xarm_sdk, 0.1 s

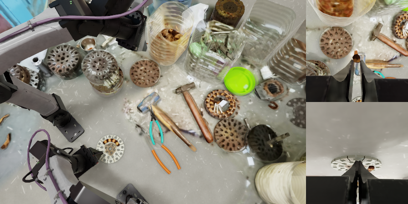R 17 19 16, 23 -2 -97, 14 99 1, 0. L 360 132 236, 66 -16 -73, 12 -94 31, 11. Camera 114 -167 799, 23 24 -94, 72 -70 0
right.set_servo_cartesian([16.7, 19.0, 16.3, 179.4, 13.4, 171.7])
right.set_gripper_position(0)
left.set_servo_cartesian([359.9, 132.3, 236.1, 157.4, -37.3, 21.2])
left.set_gripper_position(105)

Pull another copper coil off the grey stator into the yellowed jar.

right.set_servo_cartesian([15.9, 15.2, 7.3, 181.1, 12.5, 172.0])
left.set_servo_cartesian([459.2, 166.0, 266.6, 177.6, -50.0, -4.2])
left.set_gripper_position(0)
